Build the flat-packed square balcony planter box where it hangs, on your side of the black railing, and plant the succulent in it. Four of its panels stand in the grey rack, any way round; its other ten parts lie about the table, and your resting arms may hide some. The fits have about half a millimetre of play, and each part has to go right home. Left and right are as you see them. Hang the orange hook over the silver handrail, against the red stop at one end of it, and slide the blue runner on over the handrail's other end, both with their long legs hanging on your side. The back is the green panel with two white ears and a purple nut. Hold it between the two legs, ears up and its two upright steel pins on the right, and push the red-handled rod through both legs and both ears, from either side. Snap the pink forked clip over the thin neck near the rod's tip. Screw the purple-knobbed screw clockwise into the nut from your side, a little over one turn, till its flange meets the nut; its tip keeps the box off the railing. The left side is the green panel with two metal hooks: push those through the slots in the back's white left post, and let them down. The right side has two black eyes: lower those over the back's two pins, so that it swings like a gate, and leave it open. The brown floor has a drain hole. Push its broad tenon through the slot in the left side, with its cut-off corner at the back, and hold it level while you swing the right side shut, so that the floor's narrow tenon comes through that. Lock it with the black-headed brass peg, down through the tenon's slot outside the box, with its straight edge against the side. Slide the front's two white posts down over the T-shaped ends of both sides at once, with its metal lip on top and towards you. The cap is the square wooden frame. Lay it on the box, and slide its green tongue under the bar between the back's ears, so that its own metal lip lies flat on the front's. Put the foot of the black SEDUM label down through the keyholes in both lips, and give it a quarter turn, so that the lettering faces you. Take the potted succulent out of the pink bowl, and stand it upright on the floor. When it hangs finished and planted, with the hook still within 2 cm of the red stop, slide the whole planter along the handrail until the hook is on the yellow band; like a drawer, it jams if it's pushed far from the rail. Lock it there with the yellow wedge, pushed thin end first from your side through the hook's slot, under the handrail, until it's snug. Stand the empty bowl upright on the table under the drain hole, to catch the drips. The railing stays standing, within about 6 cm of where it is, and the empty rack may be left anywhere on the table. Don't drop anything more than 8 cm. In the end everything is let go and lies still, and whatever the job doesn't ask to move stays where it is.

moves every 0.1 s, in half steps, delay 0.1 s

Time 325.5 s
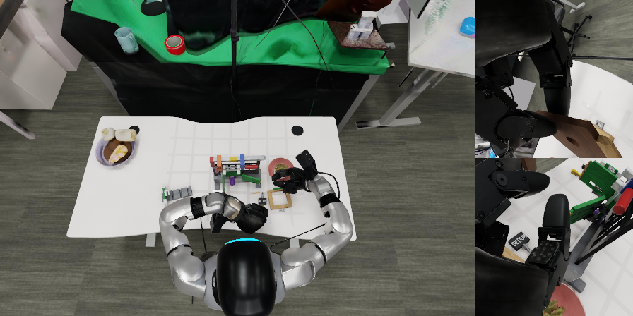C564 R529719330403497475479563575010e572690285 L512724302523572566452450572005e449690293

R528524516506512455500 L512518505544512519499
R531522516509512455500 L509518511546510517499
R531522516510512454500 L508520515546510517499
R531522516513510456500 L502526520546508517499
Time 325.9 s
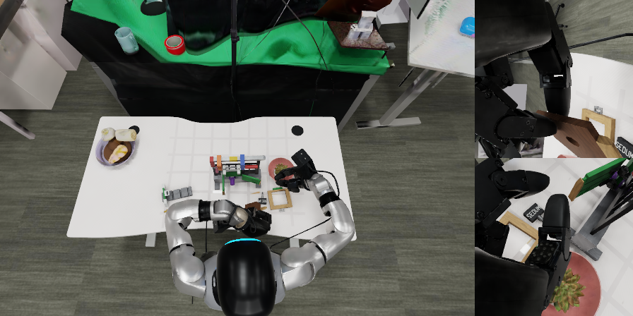C564 R532725332405523480499563578010e572688286 L514727303521556580463429560005e453691295

R533522517514508455500 L496530523546506520499
R534520518519508456500 L486534530547502521499e519492508
R533516520520506457500 L480540533546500523499e519490508
R524514525525506461491 L468544538543498523499
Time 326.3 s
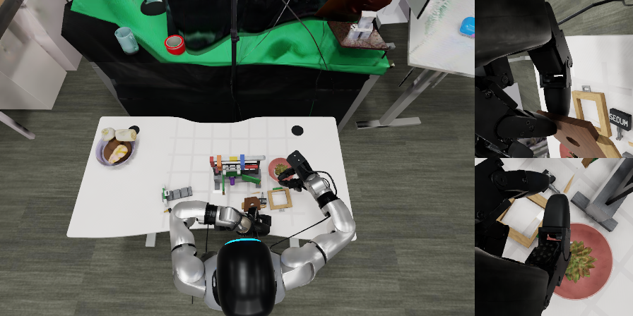C564 R535730333413547486516555582010e572687286 L513733306518537591473412540005e457691295

R515512528529504462491e496516502 L462544539540496523499
R480506536532500480500e488528505 L458534543540498523499
R453498541534496497500 L456530544540498523499
R458492538527498505500 L466520534530500517499
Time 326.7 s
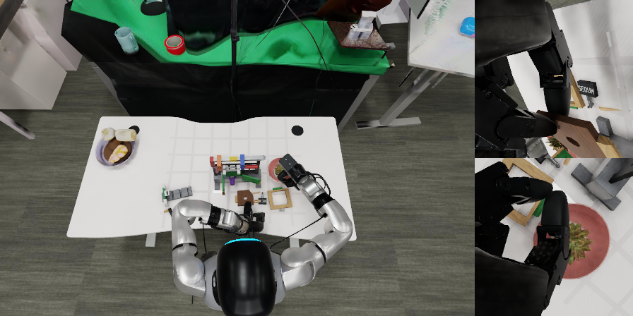C564 R533735337422562493523539589000e571690286 L507740313513517598485403519005e459689296

R459490531520500514500 L470516527525500513499
R462490523513500519500 L475508526524502512499
R458490522510500522500 L478506523524502512499
R475490518510500516500 L485506518518504510499
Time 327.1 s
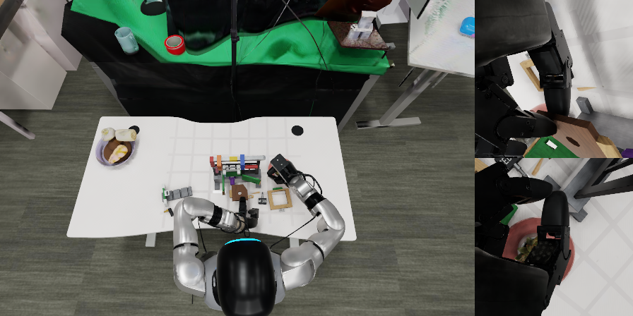C564 R524734340417555496517532593000e568694288 L502742318511505599493400505005e461686298

R480490515506502515500 L488504514513504506499
R483492511504502514500 L493502512512504505499
R481492510504502514500 L492500509512502505499e522484505
R487492510504502511500 L494500508509504505499e525482505
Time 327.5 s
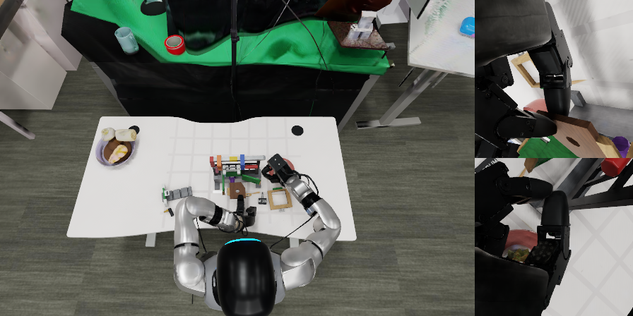C564 R518734341412548496513531594000e566697289 L500743321511499599495400500005e462685298

R489492509502502510500 L492504506506502505499
R492492509504502508500 L489508504505500504499
R492492509502502510500 L495504503505500504499
R491492508502502510500 L495504503e522488502
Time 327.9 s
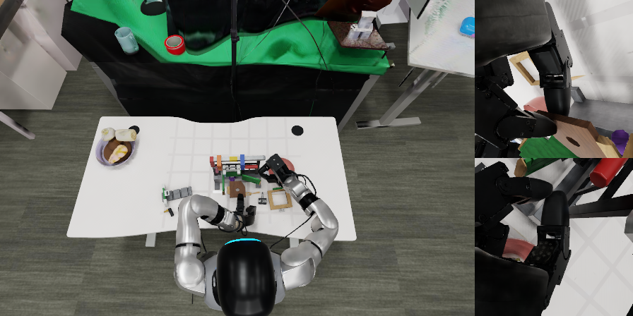C564 R516734341410543495510532594000e564698290 L500743321512497599496400497005e465683299

R492494509501502508500 L496504502e527484502
R498494509 L496504502
R504494508 L490504502
R505492507 L496500502
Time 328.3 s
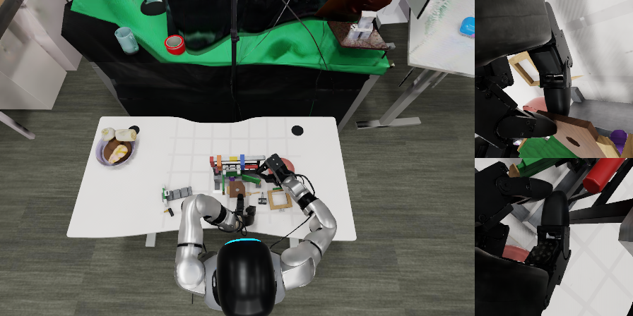C564 R514734341408540495508532594000e563699290 L499743321512496599497400496005e468681299

R505492507
R505492507
R505494507
R505496504
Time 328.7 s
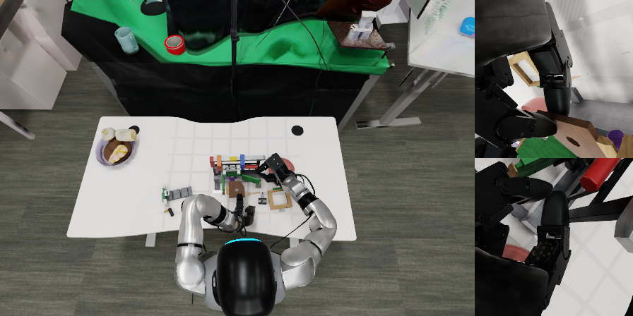C564 R514733342408539495509532594000e564699290 L499743321512496599498400496005e468681299

R503498503
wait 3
L499500507
L497498513
L495498519
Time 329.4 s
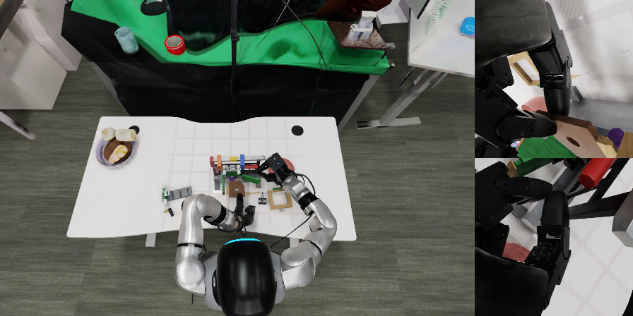C564 R514733342408539496510532594000e564699290 L499743322512496599498400496005e468681299

L493498520
L493498520e507488501
L494498516e510488501
L493500515
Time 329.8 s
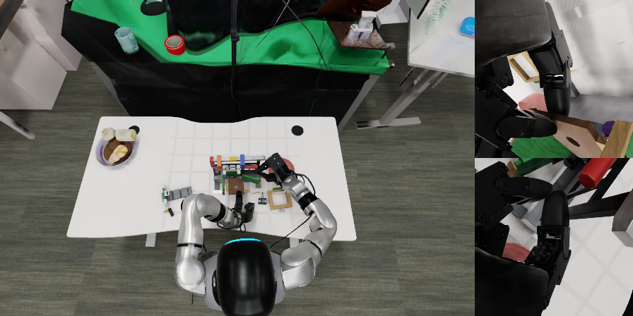C564 R514733342408539496510532594000e564699290 L498743325513495599497400496005e468680299

L490502515
L494500513500500500499
L495500512
L498500506
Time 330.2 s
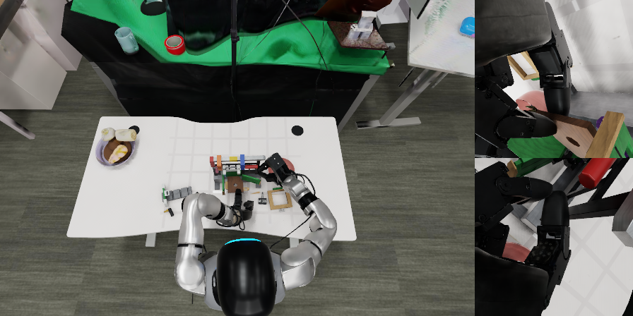C564 R514733342408539496510532594000e564699290 L498743327512496599497400496005e469679299

L499498504
hold
hold
L497500503
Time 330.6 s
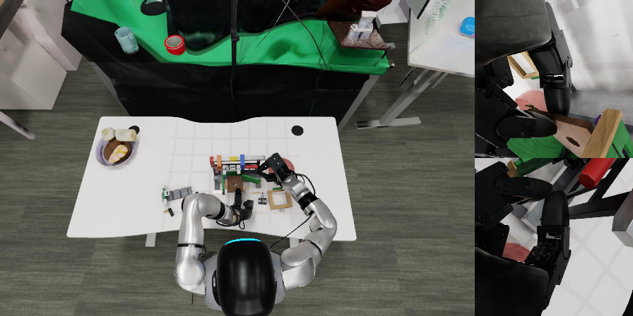C564 R514733342408539496510532594000e564699290 L497743327512496599497400496005e469679299

L497500503501502498499
hold
hold
hold
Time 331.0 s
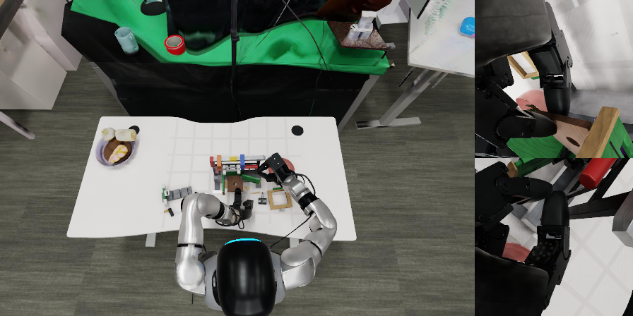C564 R514733342408539496510532594000e564699290 L497743327513495599497400496005e468679299

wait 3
L497500500
L494500501
L490500499
L487500500
L484500500
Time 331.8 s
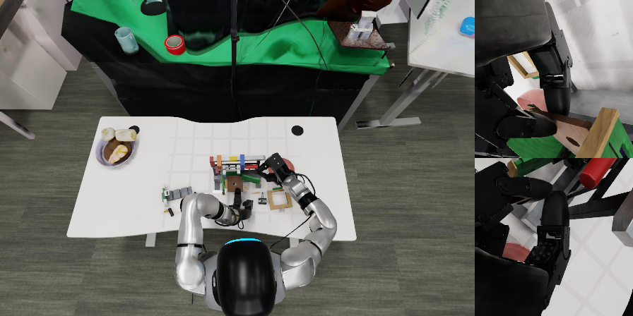C564 R514733342408539496510532594000e564699290 L497743327514495599495400496005e468679299

L482500500
L484500500
L487500500e504494501
L492500501e507496501
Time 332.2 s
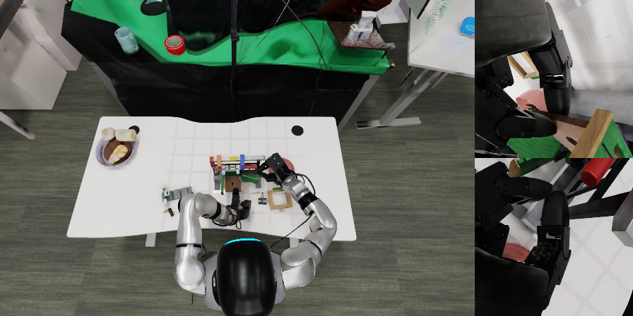C564 R514733342408539496510532594000e564699290 L495743327514495599495400496005e467679299

L492500501
L494500501
L494500501
L494500501
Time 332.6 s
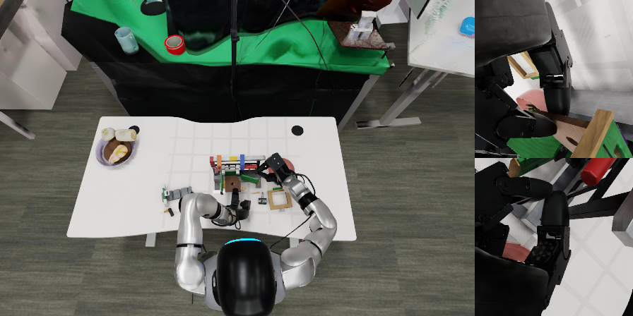C564 R514733342408539496510532594000e564699290 L495743327514495599495400496005e467678299

L496500499
hold
hold
hold
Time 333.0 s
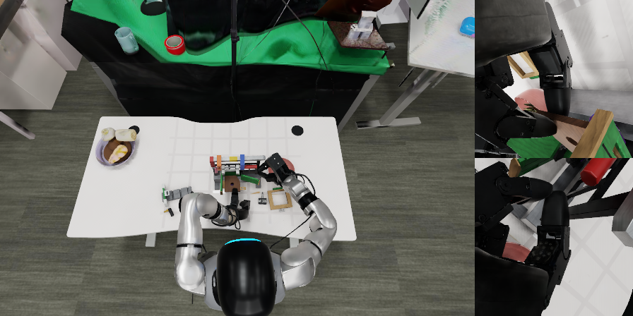C564 R514733342408539496510532594000e564699290 L494743327513495599496400495005e467678299

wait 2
L501500498499502502499
L501500498497504503499
L503500497497506503499
L500500497
L498500499
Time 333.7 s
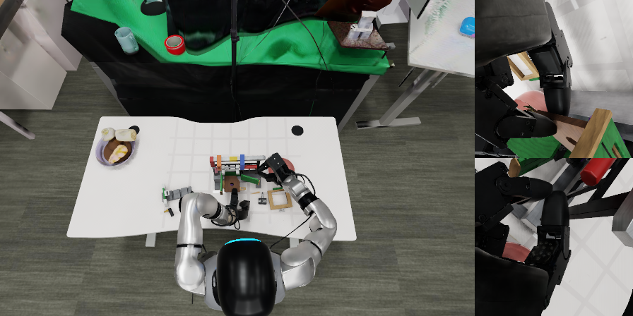C564 R514733342408539496510532594000e564699290 L494743327514496599497400496005e467678299

L497500497
L496500499
L493500499
L492500501
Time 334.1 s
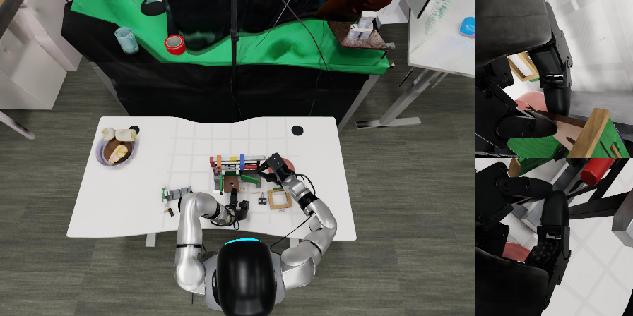C564 R514733342408539496510532594000e564699290 L493743327515496599497400497005e467677299

hold
hold
hold
hold
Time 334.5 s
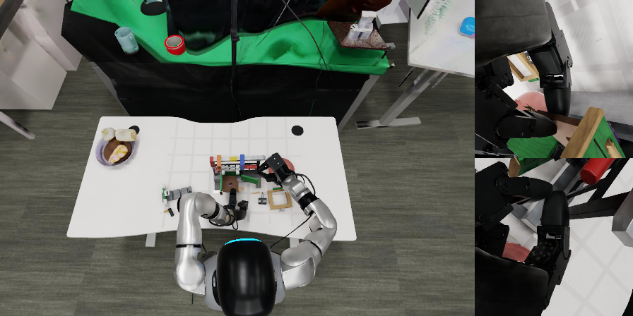C564 R514733342408539496510532594000e564699290 L492743327515496599497400497005e466677299

hold
hold
hold
R495500493
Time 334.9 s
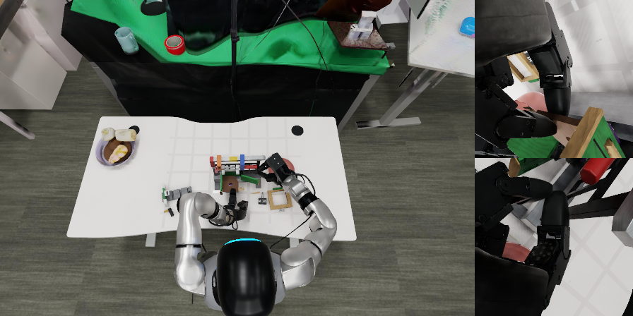C564 R514733342408539496510532594000e564699290 L492743327516497599497400497005e466677299

R490500484
R485500474500502503500
R483502467
R481502463
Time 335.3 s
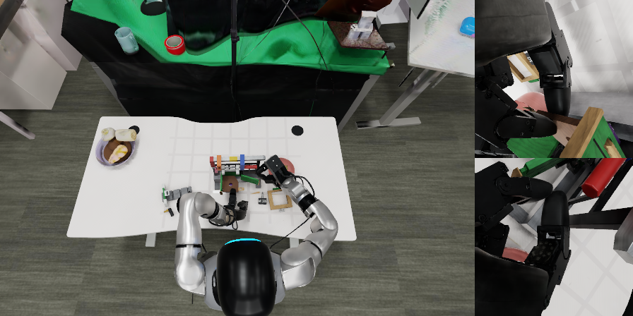C564 R513732340408539497510531595000e565699288 L492743327516497599497400497005e466677299

R482504462
R487504471
R486502476
R487502478
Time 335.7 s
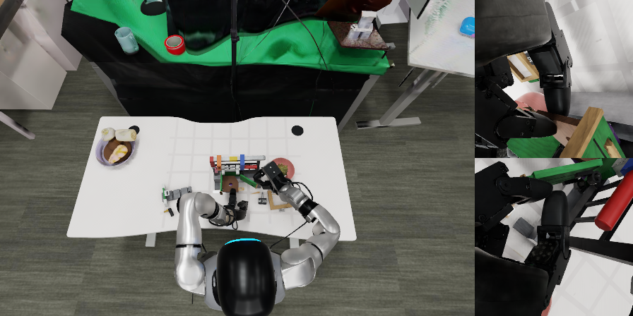C564 R510733335408539498510531595000e566701286 L492743327516497599497400497005e466677299

R485504477
R488504480
R490504481
R487506481
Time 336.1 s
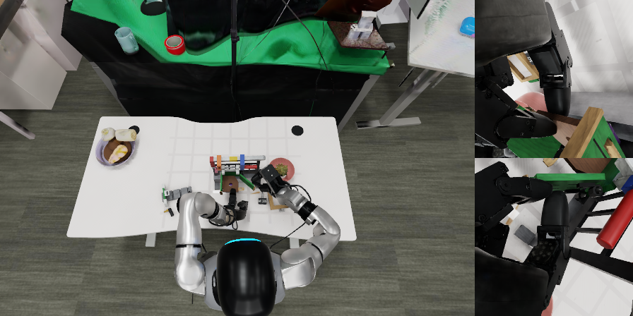C564 R508732332408539498510530595000e566701285 L492743327516497599497400497005e466677299

R487506481
R487504484
R490504487
R494504492
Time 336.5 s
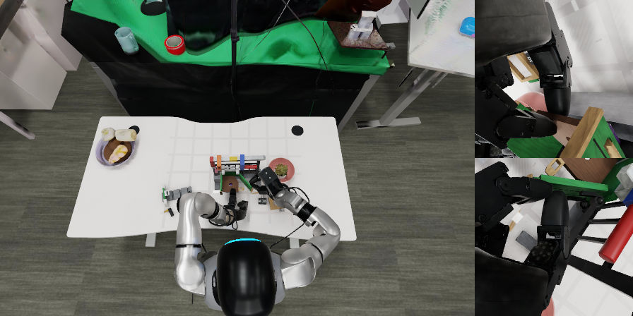C564 R507733330408539498511530595000e567702284 L492743327516497599497400497005e466677299

R495506493
R498506493
R498506493
R499506494
R498502496
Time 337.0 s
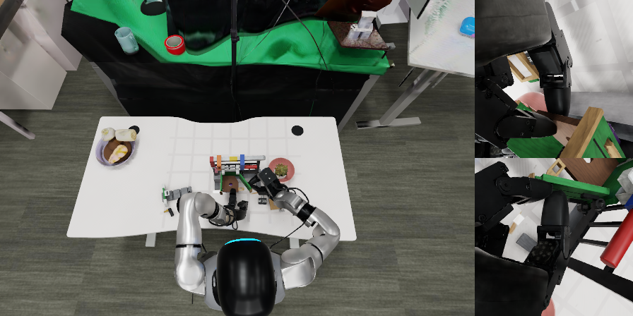C564 R506733329408539498511531595000e566702284 L492743327516497599497400497005e466677299

hold
hold
hold
hold
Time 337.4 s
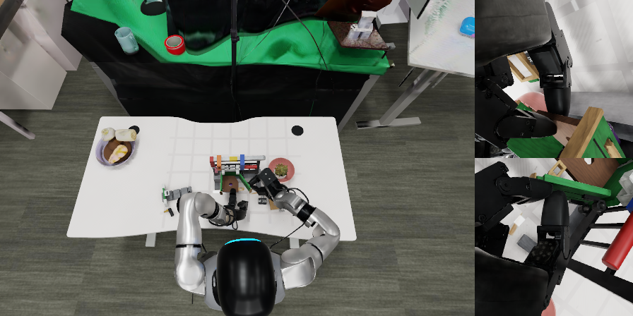C564 R506733329408538497510531595000e566703284 L492743327516497599497400497005e466677299

R496504502
R492510504
R490512502
R492512501
R492506501
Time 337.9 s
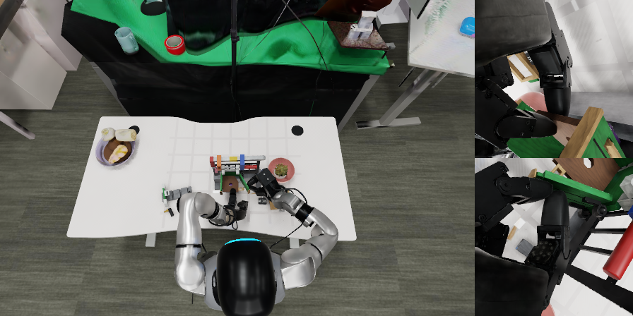C564 R504734329407537497510532594000e565704285 L492743327516497599497400497005e466677299

R491504498
R493504496
R491504495
R488504490
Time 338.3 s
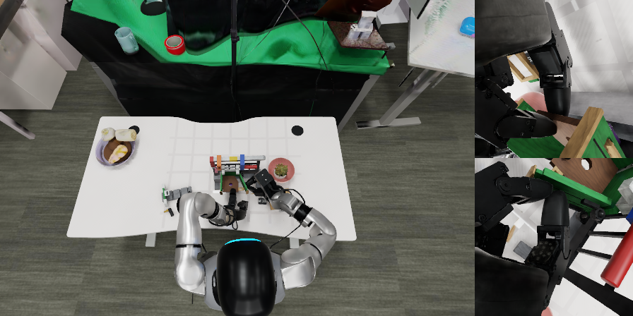C564 R503734329407538498511531594000e564704285 L492743327516497599497400497005e466677299

R486504488
R485506487
R485506487
R488506490
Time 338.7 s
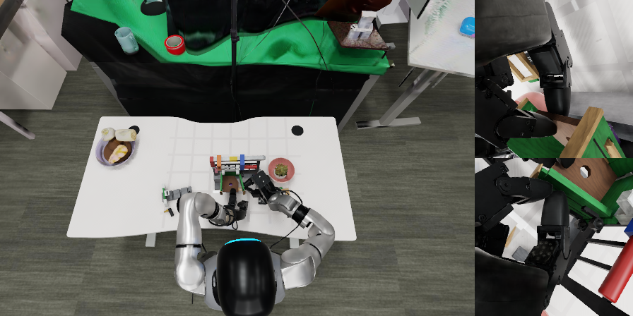C564 R500735327408538498511531595000e563705285 L492743327516497599497400497005e466677299

R488504490
R487506487
R486504488
R488504490
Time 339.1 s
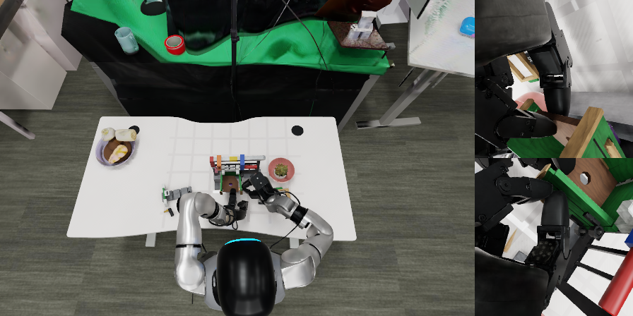C564 R499735326408538499511530595000e562706285 L492743327516497599497400497005e466677299

R491502492
R494502495
R495502496
R497502497
